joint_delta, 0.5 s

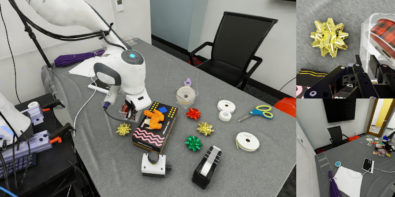R joints -14 33 -17 -120 31 142 -7, 475 -262 57, -2 18 -98, 77 63 10, 22. Camera 274 -713 614, 40 62 -68, 81 -58 -5

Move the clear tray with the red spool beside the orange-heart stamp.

R504480492489493488503501
